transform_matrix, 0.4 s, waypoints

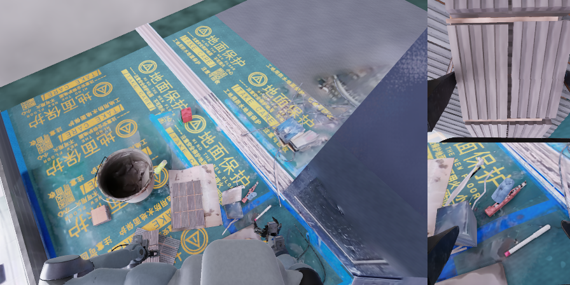R 288 -206 222, 78 14 -61, 16 -99 -2, 101. L 112 430 58, 1 -1 -100, 18 -98 1, 97. Camera 57 42 1520, 48 2 -88, 0 -100 -2
right matrix: 0.603 0.164 0.781 0.288 0.084 -0.986 0.142 -0.206 0.793 -0.020 -0.608 0.222; gripper: 0.101
left matrix: 0.984 0.179 0.011 0.112 0.179 -0.984 -0.013 0.430 0.009 0.014 -1.000 0.058; gripper: 0.097

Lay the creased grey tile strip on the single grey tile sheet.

left matrix: 0.985 0.171 0.000 0.104 0.171 -0.985 -0.001 0.437 0.000 0.001 -1.000 0.023; gripper: 0.056
